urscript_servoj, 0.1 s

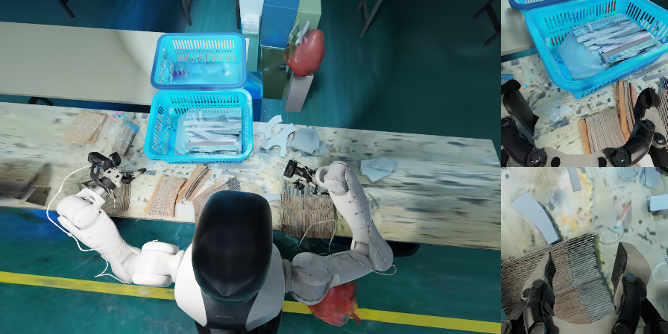R joints -38 -23 61 -113 4 -33 83, 390 -220 140, 19 54 -82, 95 -31 2, 70. L joints 92 -55 -153 -120 0 -28 -80, 358 449 283, 89 -37 -27, -38 -93 4, 120. Camera 77 -45 1072, 35 2 -94, 8 -100 1
servoj([-0.6631, -0.3996, 1.0663, -1.9791, 0.0693, -0.5778, 1.4412]) # right
rq_move(106) # right
servoj([1.5982, -0.9583, -2.6672, -2.1016, 0.0072, -0.4962, -1.3969]) # left
rq_move(0) # left

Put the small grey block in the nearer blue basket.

servoj([-0.6060, -0.4785, 0.9734, -1.9730, 0.0699, -0.6864, 1.5228]) # right
